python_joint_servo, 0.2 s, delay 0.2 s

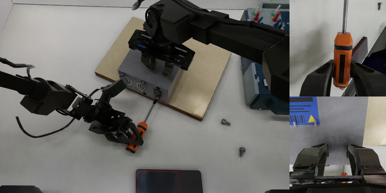R joints 34 27 -1 -1 62 61, 377 -18 124, 3 2 -100, -44 -90 -3, 29. L joints -20 25 46 -74 50 66, 206 48 52, -26 -70 -67, -28 -61 74, 24. Camera 22 -6 677, 44 4 -89, 2 -100 -4
right.servo_j([0.597, 0.472, -0.010, -0.014, 1.081, 1.072])
right.gripper.move(0.029)
left.servo_j([-0.353, 0.442, 0.799, -1.292, 0.876, 1.160])
left.gripper.move(0.024)

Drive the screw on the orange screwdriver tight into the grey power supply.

right.servo_j([0.609, 0.489, 0.014, -0.012, 1.081, 1.065])
right.gripper.move(0.030)
left.servo_j([-0.355, 0.442, 0.788, -1.287, 0.880, 1.147])
left.gripper.move(0.000)
